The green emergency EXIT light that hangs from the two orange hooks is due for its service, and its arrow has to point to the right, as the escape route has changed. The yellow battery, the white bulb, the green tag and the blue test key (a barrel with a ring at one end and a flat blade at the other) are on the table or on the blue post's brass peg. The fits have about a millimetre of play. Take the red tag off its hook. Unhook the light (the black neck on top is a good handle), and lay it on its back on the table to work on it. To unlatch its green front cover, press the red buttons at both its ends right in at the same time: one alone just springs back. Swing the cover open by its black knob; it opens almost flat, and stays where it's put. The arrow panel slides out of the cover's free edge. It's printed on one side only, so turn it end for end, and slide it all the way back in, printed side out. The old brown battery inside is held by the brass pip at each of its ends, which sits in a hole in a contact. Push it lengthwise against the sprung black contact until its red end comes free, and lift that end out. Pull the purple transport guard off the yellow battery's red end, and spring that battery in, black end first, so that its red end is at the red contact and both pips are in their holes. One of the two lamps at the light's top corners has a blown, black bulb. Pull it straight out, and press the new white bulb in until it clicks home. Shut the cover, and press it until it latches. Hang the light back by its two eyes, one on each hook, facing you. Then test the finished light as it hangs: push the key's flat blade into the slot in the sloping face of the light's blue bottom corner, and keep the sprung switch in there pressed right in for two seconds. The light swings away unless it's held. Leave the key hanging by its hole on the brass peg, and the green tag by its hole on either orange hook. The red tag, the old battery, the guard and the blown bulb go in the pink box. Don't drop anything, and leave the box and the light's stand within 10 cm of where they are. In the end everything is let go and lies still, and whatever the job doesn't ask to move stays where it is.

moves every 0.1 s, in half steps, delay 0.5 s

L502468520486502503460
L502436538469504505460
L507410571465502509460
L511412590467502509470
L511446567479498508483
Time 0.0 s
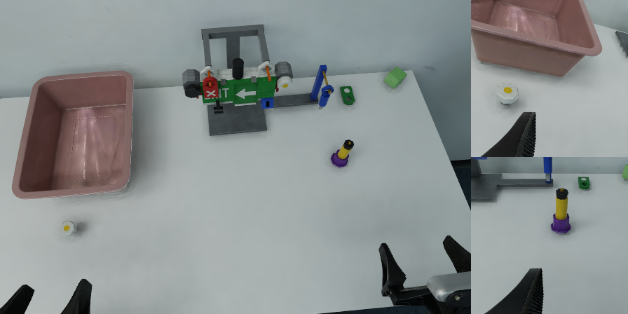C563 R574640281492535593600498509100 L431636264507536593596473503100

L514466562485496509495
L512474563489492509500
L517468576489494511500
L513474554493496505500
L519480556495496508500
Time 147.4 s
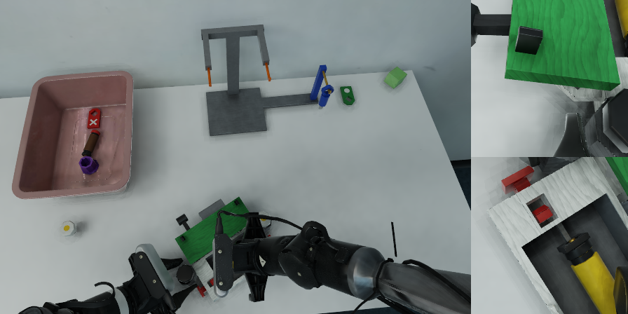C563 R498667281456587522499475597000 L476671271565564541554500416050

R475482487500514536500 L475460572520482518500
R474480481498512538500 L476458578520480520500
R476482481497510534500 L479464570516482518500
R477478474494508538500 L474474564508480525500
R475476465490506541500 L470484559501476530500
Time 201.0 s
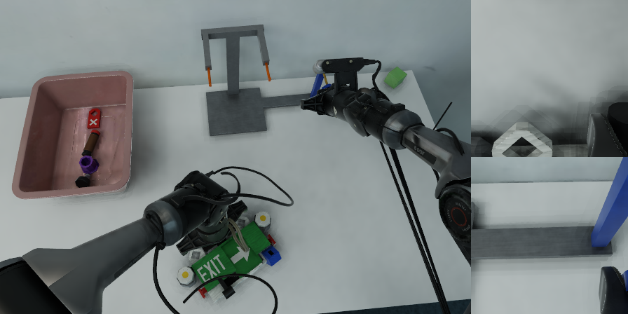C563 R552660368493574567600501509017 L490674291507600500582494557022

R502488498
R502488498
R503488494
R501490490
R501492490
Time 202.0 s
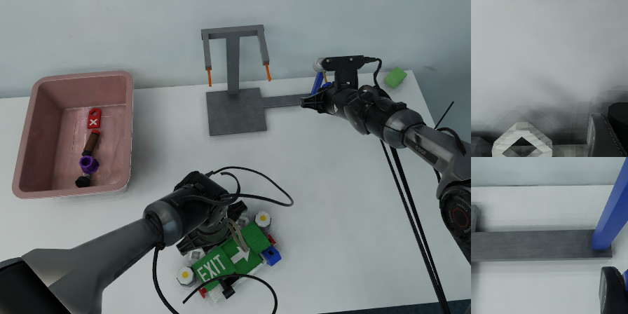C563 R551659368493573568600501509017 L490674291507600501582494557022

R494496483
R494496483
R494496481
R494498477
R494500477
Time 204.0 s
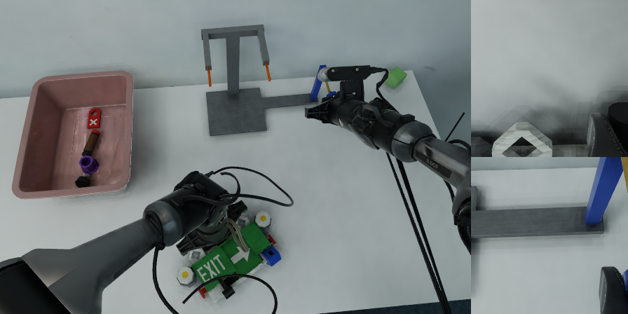C563 R553658361494574567600501508017 L490674291507600501582494557022

R505504452 L510442503502504496490
R506504444498500500490 L514426505503504494490
R522500442500492498490 L541426514510510483490
R538496439501486494490 L572432527519516470490
R537498451500486496490 L572448527519516470490
R552490461507480491490 L581450532521518466490
R564482466513472487490 L589448537526518464490
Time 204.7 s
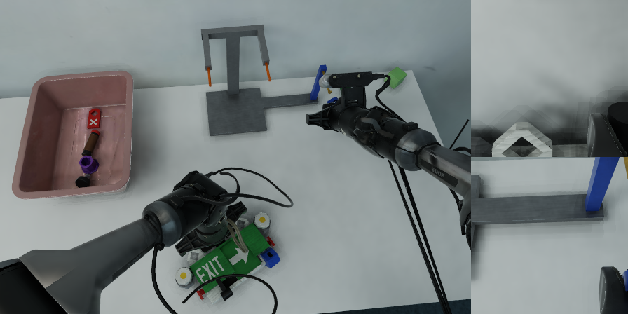C563 R553658356494574567600501508017 L490673290506600499583496556022

R555482473511474489490 L579450534523514468490
R555476475518474486490 L585444539527514467490
R559470472524476484490 L588440541532516463490
R550476479521482486490 L575442538527512469490
R554468481526486484490 L580436542531512467490
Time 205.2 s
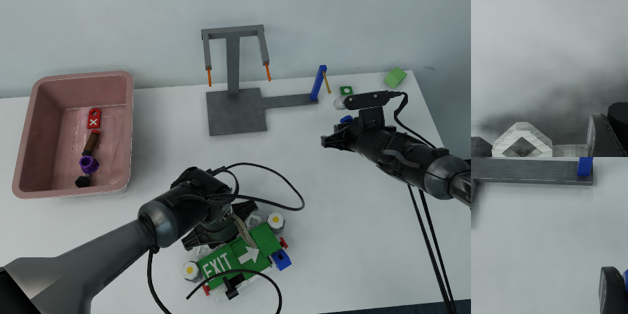C563 R559657345489572568598499518017 L497667291517598502588483545022

R558462480530488481490 L584428545536514465490
R546470484524492482490 L570434539529510471490
R548468483526494480490 L572426545533508469490
R556462479530496477490 L575420552539508468490
R569454475535498469490 L580408560548508467490
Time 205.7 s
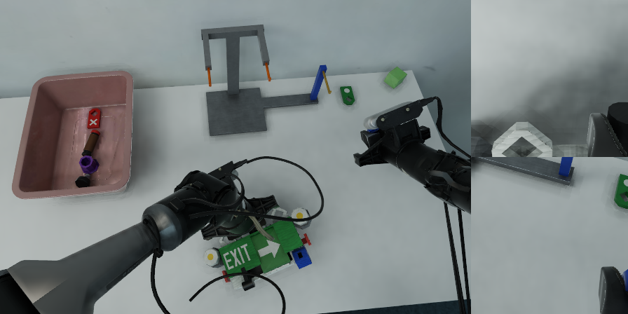C563 R570651339482564574593485535017 L509664295534593512588464531022

R571450475538502466490 L580400564554508465490
R548466485526502477490 L572396567555504469490
R527482493515504487490 L565392571557500472490
R514492499506504497490 L553390572557496476490
R512496501 L545388573559494478490
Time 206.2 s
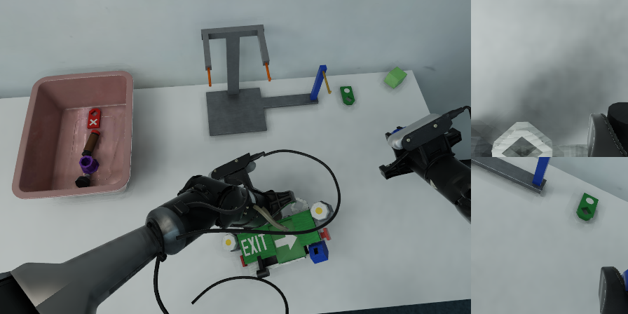C563 R580644335484551584586466537017 L519659300549584523584447514022

R510498501 L533386574558490482490
R510498501 L523384575560486486490
R508498501 L511386573559482492490
R504500500 L499388570557476496490
L485394567552472501490
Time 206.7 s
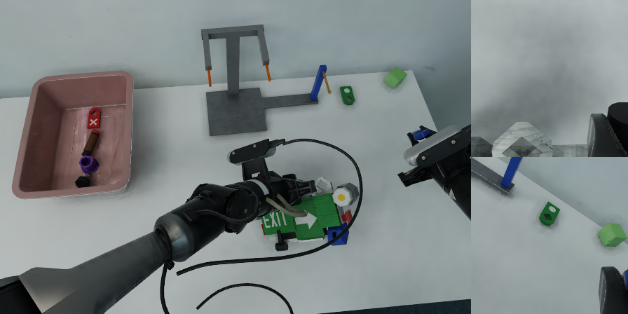C563 R586638332489541591580450532017 L529649310560567544577437491022

L476398562550470505490
L466404557547468511490
L459408550543468514490
L451416543538466518490
L446420537534466519490
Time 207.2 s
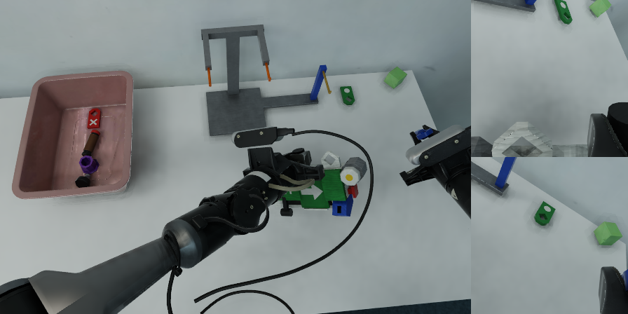C563 R588638332491540591581450530018 L530638321556549567579444475022

L443428528530466523490
L441432522526466525490
L440438518521466528490
L440442514519466528490
L443444528526470525490
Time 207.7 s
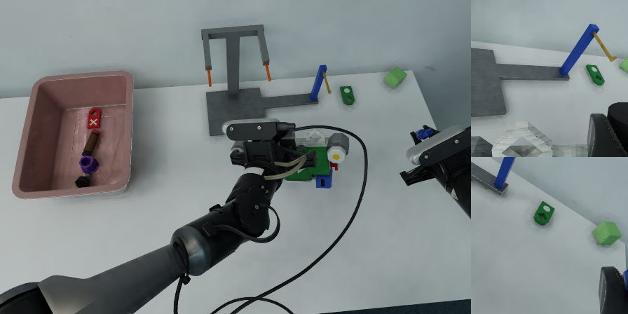C563 R588638332491540591581450530018 L521632330535538585591465478022

L452444539530474519490
L464444543531480511490
L481438544532488505490
L487434547532492499490
L494432544533496495490
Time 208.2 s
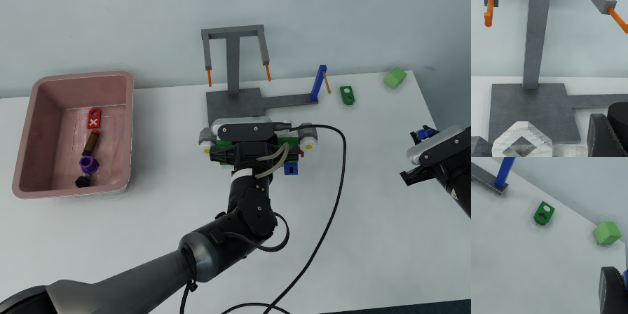C563 R588638332491540591581450530018 L508630333508534594600492495022

L496432538531496493490
L499434534529498491490
L499432530527498491490
L497432530527496491490
L497432530527496491490
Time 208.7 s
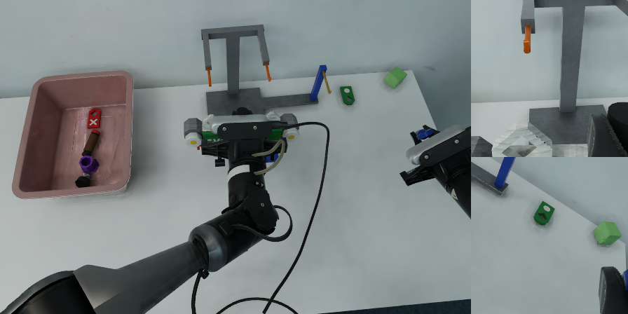C563 R588638332491540591581450530018 L503631339496524597600504503022

L497432526525496490490
L498432518523496490490
L499432514521496490490
L499432512519496490490
L499432510519496490490
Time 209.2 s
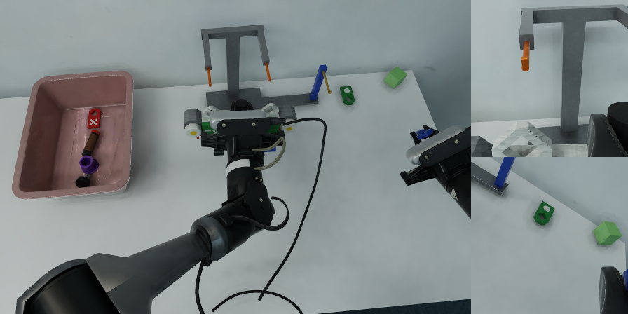C563 R588638332491540591581450530018 L503631343497517598600505502022

L499432510519496490490
L497442508515498491490
L498460504511498495490
L498476502
L498486500
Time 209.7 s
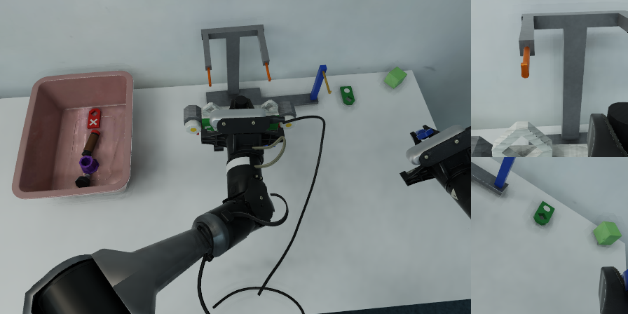C563 R588638332491540591581450530018 L502631345497514599600505503022

L500492500
hold
hold
hold
hold
